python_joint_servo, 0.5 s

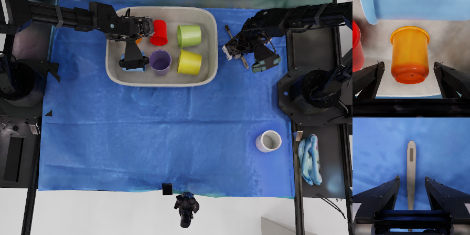R joints -36 4 48 -1 40 -150, 152 -248 17, -1 0 -100, -43 90 0, 35. L joints 19 15 25 35 51 75, 213 133 56, 47 9 -88, -19 98 0, 69. Camera -270 -28 896, 21 0 -98, 2 -100 0
right.servo_j([-0.630, 0.078, 0.830, -0.009, 0.703, -2.622])
right.gripper.move(0.035)
left.servo_j([0.330, 0.259, 0.435, 0.620, 0.895, 1.305])
left.gripper.move(0.069)

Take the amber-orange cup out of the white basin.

right.servo_j([-0.633, 0.085, 0.833, -0.011, 0.701, -2.622])
right.gripper.move(0.034)
left.servo_j([0.325, 0.277, 0.436, 0.621, 0.890, 1.302])
left.gripper.move(0.065)
